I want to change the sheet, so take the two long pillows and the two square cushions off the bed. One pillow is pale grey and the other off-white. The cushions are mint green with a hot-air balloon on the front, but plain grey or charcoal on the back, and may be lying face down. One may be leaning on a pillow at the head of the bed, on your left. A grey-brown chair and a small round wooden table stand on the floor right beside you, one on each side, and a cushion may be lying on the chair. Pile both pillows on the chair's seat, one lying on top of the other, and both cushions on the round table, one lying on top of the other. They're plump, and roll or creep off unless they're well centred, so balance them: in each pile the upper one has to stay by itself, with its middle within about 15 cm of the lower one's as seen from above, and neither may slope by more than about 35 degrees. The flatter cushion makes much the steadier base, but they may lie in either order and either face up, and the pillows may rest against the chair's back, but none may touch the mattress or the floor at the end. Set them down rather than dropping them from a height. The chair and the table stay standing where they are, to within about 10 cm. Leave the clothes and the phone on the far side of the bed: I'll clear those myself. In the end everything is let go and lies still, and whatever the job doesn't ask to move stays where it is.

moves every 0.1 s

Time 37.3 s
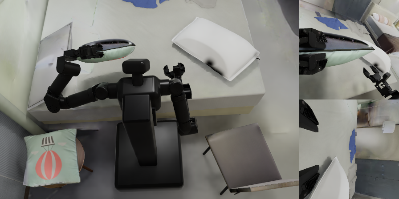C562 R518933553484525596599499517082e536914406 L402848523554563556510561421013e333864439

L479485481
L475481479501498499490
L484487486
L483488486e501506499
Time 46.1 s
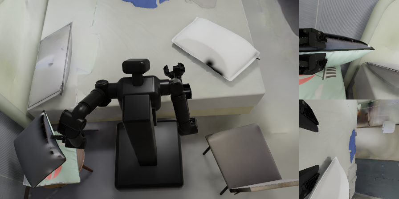C562 R518933553484525596599499517082e536914406 L309932406410534527541587527013e381828388

L517524505498499505490
L516524507498498506490
L518528507496498509490e499541488
L521533511497498510490e504551486
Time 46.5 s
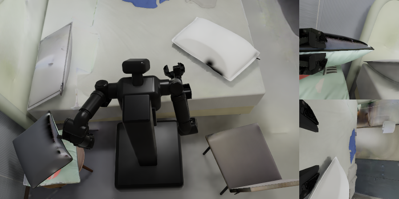C562 R518933553484525596599499517082e536914406 L315942409406523524529593524013e381842383

L514524507498499506490
L512522506498499505490
L512522505496499507490
L512522505496498507490e517537494
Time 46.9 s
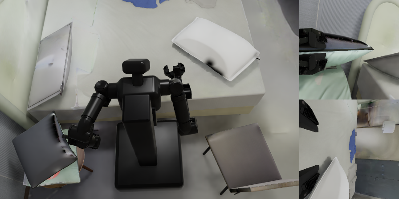C562 R518933553484525596599499517082e536914406 L320950412404514523518596520013e384856380

L510518504497498505490e518531495
L507512501498499503490
L506510501498499502490
L506510501498499502490
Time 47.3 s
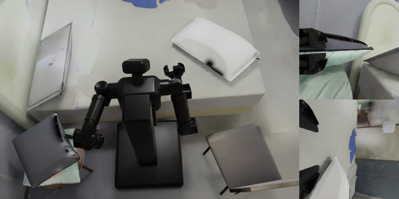C562 R518933553484525596599499517082e536914406 L322954414403509521513598518013e388865379

L506510501499499502490
L505509500498499502490e510514499
L505509501e511513499
L504509500498499501490
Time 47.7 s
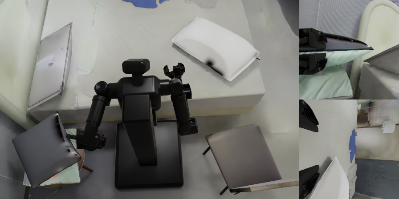C562 R518933553484525596599499517082e536914406 L323957415402505520509598517013e391870379

L504509500498499502490
L504507500
L503505499
L502503498
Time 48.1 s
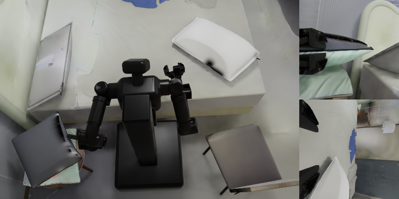C562 R518933553484525596599499517082e536914406 L324958415402503520507599516013e392873379

L502503498
L502503498
L502503498
L502502498
L502502499
L501502499
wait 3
L500500500500500500534
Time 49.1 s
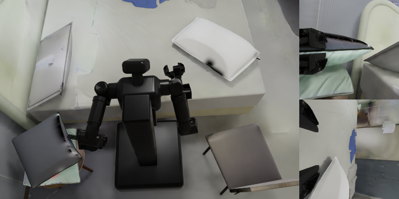C562 R518933553484525596599499517082e536914406 L324959415402504520507599515015e392873379

L500500500500500500534
L500500500500500500528
L500500500500500500512
hold
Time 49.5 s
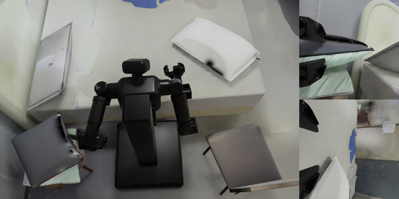C562 R518933553484525596599499517082e536914406 L324959415402504520507599515044e392873379

hold
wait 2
L511499498
L522497496
L531496494
